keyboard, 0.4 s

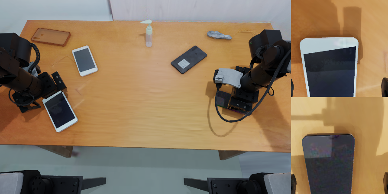R 311 507 252, 0 99 11, 34 -10 94, 98. L -326 500 238, -2 99 15, 82 -7 57, 98. Camera 554, 0 90 43, 100 0 0

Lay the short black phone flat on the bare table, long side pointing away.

R> f10 s3 k2
